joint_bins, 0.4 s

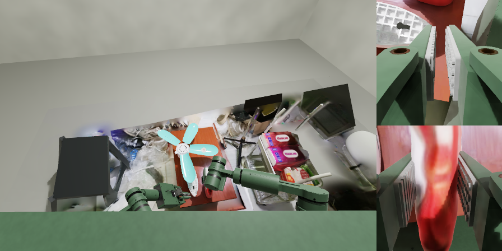R joints 130 -99 4 50 38 -67 -112, 425 -123 74, 9 0 -100, 1 -100 0, 27. L joints -75 -96 144 -90 3 52 21, 342 2 127, 20 -55 -81, -94 -33 -1, 8. Torso joints 14. Base. Camera 114 2 1004, 62 -1 -79, 0 -100 0

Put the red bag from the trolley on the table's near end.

128 128 128 128 128 128 127 68 128 128 128 128 128 128 128 21 128 128 128 128
